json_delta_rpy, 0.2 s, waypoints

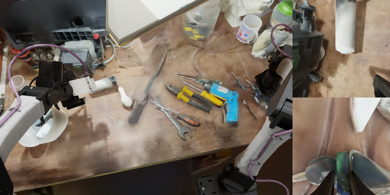R 316 -596 31, 7 -26 -96, -98 -21 -1, 17. L 424 148 130, 50 -30 -81, -86 -15 -48, 74. Camera -18 -19 857, 44 -9 -90, -20 -98 0

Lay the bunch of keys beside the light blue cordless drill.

{"right": {"position": {"x": -2.6, "y": -1.6, "z": 0.9}, "rotation": {"roll": -0.9, "pitch": 0.5, "yaw": -1.0}, "grip": 0.34}, "left": {"position": {"x": 6.1, "y": -1.7, "z": -8.3}, "rotation": {"roll": -1.0, "pitch": 0.4, "yaw": -2.1}}}
